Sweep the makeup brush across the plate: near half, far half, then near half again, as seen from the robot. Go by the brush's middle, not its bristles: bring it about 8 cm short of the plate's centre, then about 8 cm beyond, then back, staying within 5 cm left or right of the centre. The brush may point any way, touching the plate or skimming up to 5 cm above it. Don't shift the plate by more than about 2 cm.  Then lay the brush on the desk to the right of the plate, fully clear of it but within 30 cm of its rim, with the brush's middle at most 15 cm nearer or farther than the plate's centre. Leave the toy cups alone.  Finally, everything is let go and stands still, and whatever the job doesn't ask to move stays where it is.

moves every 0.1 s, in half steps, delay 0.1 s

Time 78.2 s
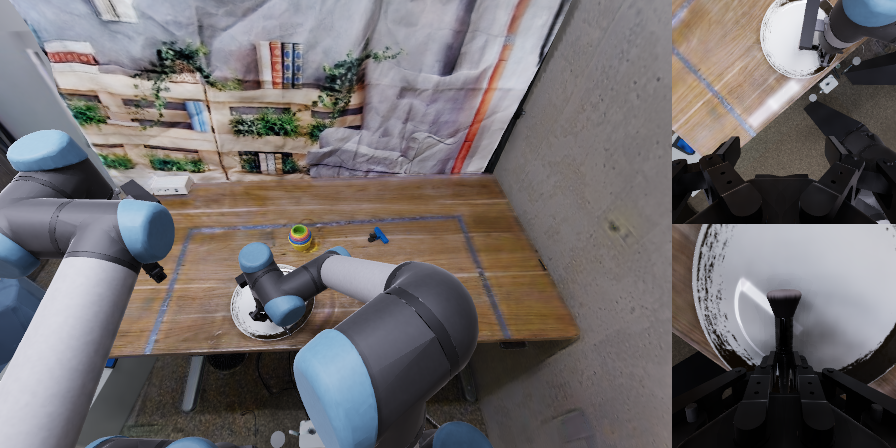C550 R458725356500600500575500567015 L406641341503600503577499437085

R722496579
R740498563
R738500545
R732500530
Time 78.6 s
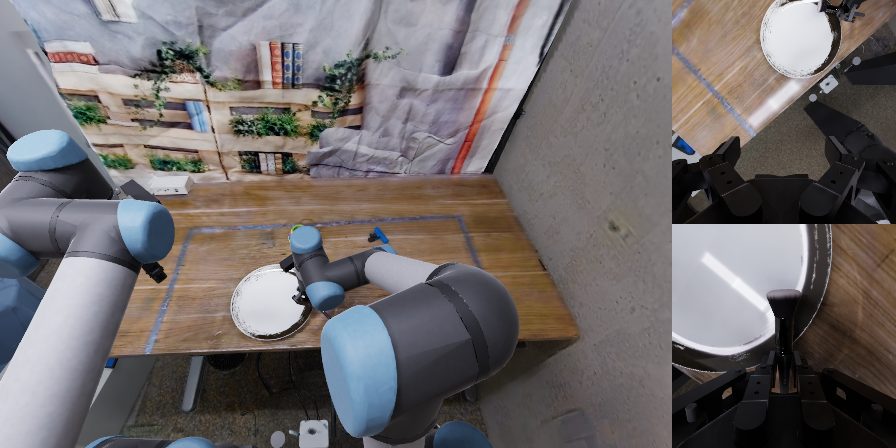C550 R487725367500600500575500566015 L406641341503600503577499437085

R693502516
R633500505
R579500498
R541500498
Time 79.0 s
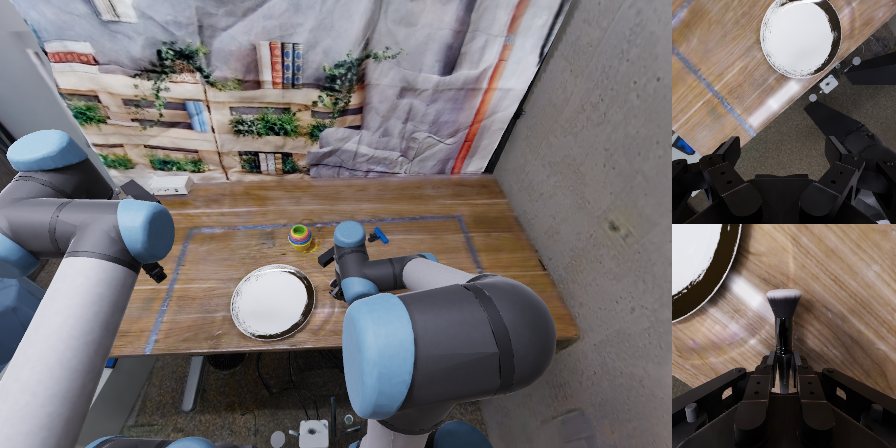C550 R511725370500600500575500566015 L406641341503600503577499437085

R520498496
R508498497
R504498497
hold
